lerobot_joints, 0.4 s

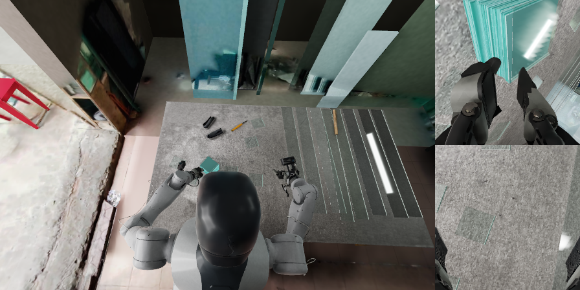R joints -87 -72 114 -118 -57 -25 67, 451 -352 278, 78 21 -59, 27 -96 1, 121. L joints 68 -57 -52 -91 -28 37 -10, 467 137 118, 54 -43 -72, 56 -46 69, 15. Camera -6 11 1399, 46 2 -89, 5 -100 0
{"right_j1.pos": -87.1, "right_j2.pos": -72.3, "right_j3.pos": 113.8, "right_j4.pos": -118.1, "right_j5.pos": -56.6, "right_j6.pos": -25.0, "right_j7.pos": 66.7, "right_grip.pos": 100, "left_j1.pos": 67.9, "left_j2.pos": -56.8, "left_j3.pos": -52.0, "left_j4.pos": -91.4, "left_j5.pos": -28.4, "left_j6.pos": 36.8, "left_j7.pos": -9.6, "left_grip.pos": 12}

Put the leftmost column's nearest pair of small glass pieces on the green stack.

{"right_j1.pos": -87.1, "right_j2.pos": -72.3, "right_j3.pos": 113.8, "right_j4.pos": -118.1, "right_j5.pos": -56.6, "right_j6.pos": -25.0, "right_j7.pos": 66.7, "right_grip.pos": 100, "left_j1.pos": 69.1, "left_j2.pos": -51.6, "left_j3.pos": -58.8, "left_j4.pos": -105.7, "left_j5.pos": -33.5, "left_j6.pos": 47.1, "left_j7.pos": -8.5, "left_grip.pos": 13}
